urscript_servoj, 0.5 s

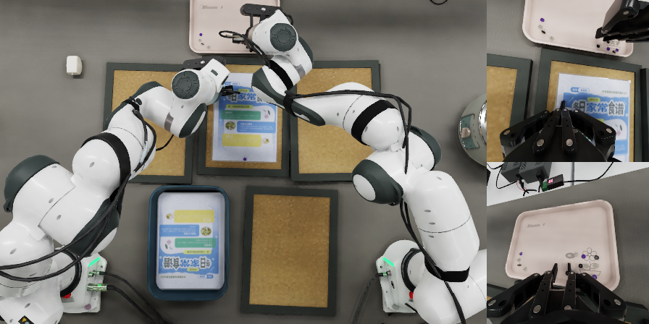R joints 26 71 13 -53 -19 149 44, 730 -17 36, 36 25 -90, 4 -97 -25, 26. L joints -46 41 7 -105 -13 161 -35, 550 75 27, 21 -17 -96, 7 -98 19, 0. Camera 209 -1 1267, 9 0 -100, 0 -100 0
servoj([0.4623, 1.2343, 0.2265, -0.9294, -0.3359, 2.5953, 0.7608]) # right
rq_move(180) # right
servoj([-0.8069, 0.7192, 0.1222, -1.8327, -0.2257, 2.8069, -0.6158]) # left
rq_move(255) # left

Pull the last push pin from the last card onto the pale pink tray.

servoj([0.4392, 0.9605, 0.2221, -1.2851, -0.3317, 2.6106, 0.8109]) # right
rq_move(181) # right
servoj([-0.8069, 0.7346, 0.1199, -1.8271, -0.2266, 2.8102, -0.6164]) # left
